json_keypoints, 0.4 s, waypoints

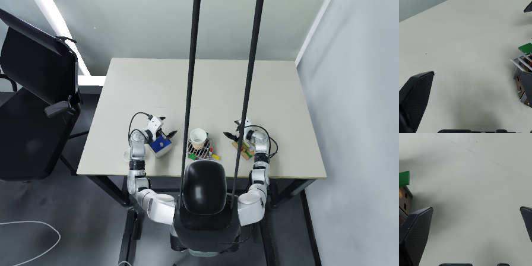R 429 -130 78, 60 71 -37, 75 -66 -6, 82. L 400 157 142, 65 -69 -32, -75 -66 -11, 82. Camera -163 33 1019, 51 -1 -86, 1 -100 2
{"right": {"points": [357.8, -215.8, 122.0, 391.2, -96.7, 80.6, 467.7, -164.2, 74.4]}, "left": {"points": [322.0, 239.5, 179.6, 362.0, 123.3, 136.0, 438.3, 190.3, 147.2]}}

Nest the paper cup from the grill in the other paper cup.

{"left": {"points": [331.5, 160.1, 261.1, 316.4, 53.2, 187.9, 413.0, 86.4, 190.8]}}
